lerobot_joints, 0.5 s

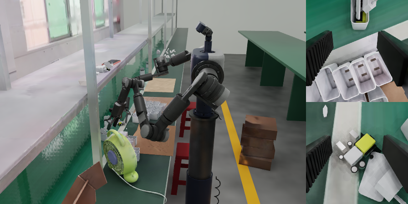R joints -30 66 24 -49 103 70 -81, 580 -145 22, -3 64 -77, 100 5 1, 59. L joints -126 -93 143 -103 -15 106 -37, 569 136 115, 38 -14 -91, -37 -93 -1, 52. Camera 84 1706 874, 13 -93 -34, -99 -14 0
{"right_j1.pos": -29.8, "right_j2.pos": 66.5, "right_j3.pos": 23.6, "right_j4.pos": -49.4, "right_j5.pos": 102.9, "right_j6.pos": 69.7, "right_j7.pos": -81.3, "right_grip.pos": 79, "left_j1.pos": -125.8, "left_j2.pos": -92.6, "left_j3.pos": 142.8, "left_j4.pos": -102.9, "left_j5.pos": -14.5, "left_j6.pos": 106.0, "left_j7.pos": -37.4, "left_grip.pos": 70}

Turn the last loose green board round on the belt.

{"right_j1.pos": -31.7, "right_j2.pos": 59.7, "right_j3.pos": 20.0, "right_j4.pos": -66.2, "right_j5.pos": 97.2, "right_j6.pos": 55.6, "right_j7.pos": -57.2, "right_grip.pos": 62, "left_j1.pos": -125.8, "left_j2.pos": -92.6, "left_j3.pos": 142.8, "left_j4.pos": -102.9, "left_j5.pos": -14.5, "left_j6.pos": 106.0, "left_j7.pos": -37.4, "left_grip.pos": 73}
